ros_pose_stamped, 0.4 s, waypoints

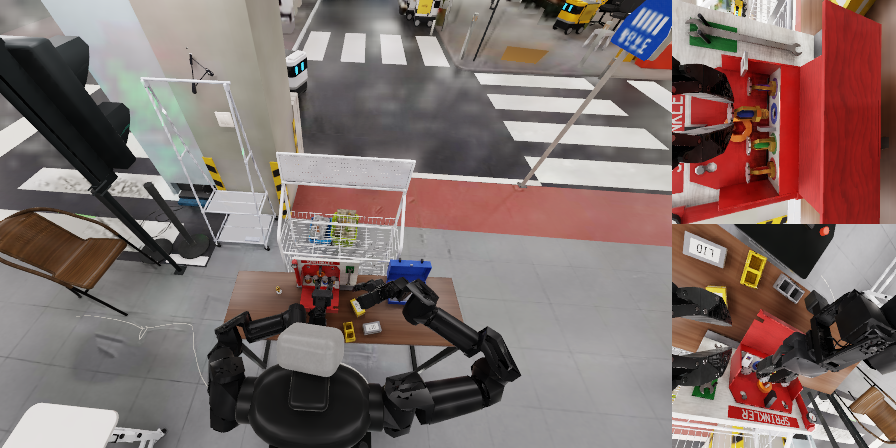R 400 -134 311, 22 53 -82, 79 40 46, 28. L 510 10 219, 88 -1 -47, 1 100 0, 27. Camera -45 -56 1357, 62 2 -79, 5 -100 1
right_pose: {position: {x: 0.4002, y: -0.1337, z: 0.3107}, orientation: {x: -0.462, y: -0.835, z: -0.297, w: 0.035}}
right_gripper: {position: 0.0283}
left_pose: {position: {x: 0.5100, y: 0.0098, z: 0.2191}, orientation: {x: 0.004, y: 0.856, z: -0.002, w: 0.516}}
left_gripper: {position: 0.0268}

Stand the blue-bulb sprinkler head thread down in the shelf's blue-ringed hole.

right_pose: {position: {x: 0.4001, y: -0.1335, z: 0.3106}, orientation: {x: -0.462, y: -0.835, z: -0.296, w: 0.035}}
right_gripper: {position: 0.0294}
left_pose: {position: {x: 0.5112, y: 0.0102, z: 0.2110}, orientation: {x: 0.002, y: 0.855, z: -0.001, w: 0.519}}
left_gripper: {position: 0.0002}
